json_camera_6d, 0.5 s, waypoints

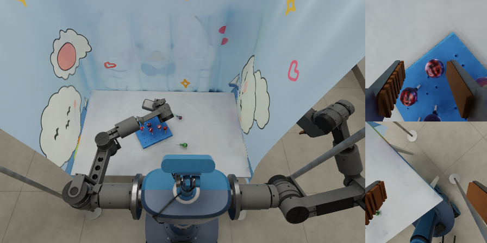R 504 22 979, -3 22 98, 70 70 -14, 68. L -180 -72 1318, -25 6 97, 93 29 22, 35. Camera 1229, 2 -50 -86
{"right": {"position": [0.504, 0.022, 0.979], "rotation": [0.710, -0.683, 0.173, 0.704, 0.697, -0.138], "gripper": 0.068}, "left": {"position": [-0.180, -0.072, 1.318], "rotation": [0.265, -0.955, 0.132, 0.931, 0.289, 0.222], "gripper": 0.035}}

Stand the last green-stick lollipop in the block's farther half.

{"right": {"position": [0.504, 0.022, 0.979], "rotation": [0.710, -0.683, 0.173, 0.704, 0.697, -0.137], "gripper": 0.068}, "left": {"position": [-0.051, -0.036, 1.372], "rotation": [0.137, -0.956, -0.260, 0.990, 0.128, 0.054], "gripper": 0.035}}
